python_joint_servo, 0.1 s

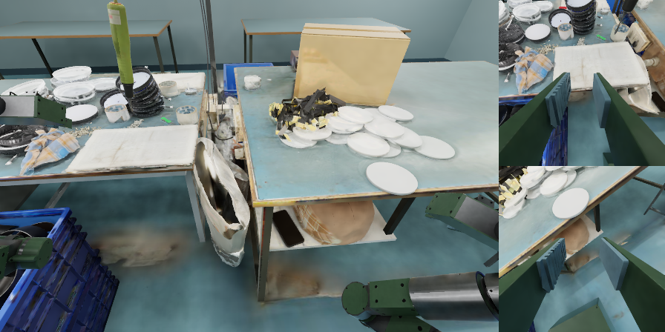R joints 138 -109 -57 -150 -34 132 -30, 458 -413 112, 70 -15 -70, -44 -86 -26, 41. L joints -137 -73 96 -125 -20 120 -17, 662 480 222, 75 0 -66, 0 -100 0, 27. Torso joints 569. Base. Head 0 40. Camera 135 1 522, 77 0 -64, 1 -100 0
right.servo_j([2.415, -1.901, -0.988, -2.621, -0.588, 2.299, -0.526])
right.gripper.move(0.041)
left.servo_j([-2.392, -1.271, 1.674, -2.177, -0.342, 2.093, -0.293])
left.gripper.move(0.027)
torso.move(0.569)
base.move(0.000, 0.000, 0.000)
head.move(0.000, 0.699)

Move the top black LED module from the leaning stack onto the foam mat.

right.gripper.move(0.040)
left.gripper.move(0.026)
base.move(0.003, 0.010, -0.006)
head.move(0.000, 0.696)
